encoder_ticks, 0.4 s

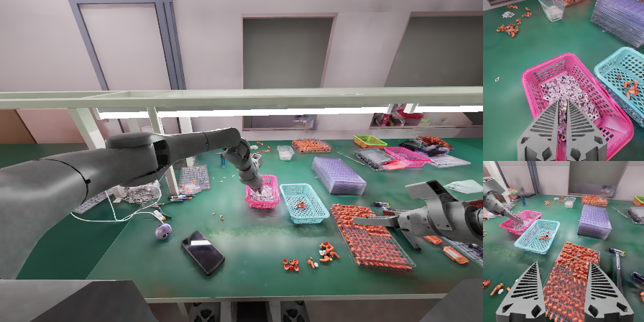R joints -129 -42 57 -137 51 -65 22, 166 -420 131, 71 18 -68, 25 -97 0, 118. L joints 7 15 86 -62 -96 53 20, 425 -56 41, 41 -28 -87, -57 -82 0, 18. Base. Camera -242 24 570, 88 0 -47, 0 -100 -1
578,1567,2693,487,2631,1313,2302,118,2129,2223,3028,1339,955,2649,2278,18,0,0,2048

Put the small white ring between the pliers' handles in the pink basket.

578,1567,2693,487,2631,1313,2302,118,2123,2248,3009,1294,925,2664,2316,24,0,0,2048
